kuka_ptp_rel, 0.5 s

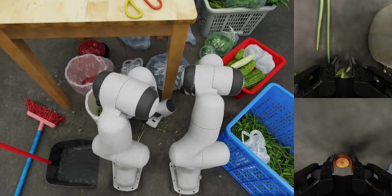R joints 4 28 -15 -137 4 180 144, 542 -300 24, 25 -16 -95, 37 93 -5, 29. L joints -14 6 -11 -163 62 145 67, 279 102 26, 11 49 -87, 25 83 50, 25. Camera -174 43 1146, 48 3 -88, 5 -100 0

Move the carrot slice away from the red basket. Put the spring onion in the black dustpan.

R: GRIP(0.8)
L: PTP_REL {A1 -1.27, A2 1.28, A3 -3.27, A4 1.03, A5 -2.91, A6 -1.17, A7 -1.63}
L: GRIP(25.1)
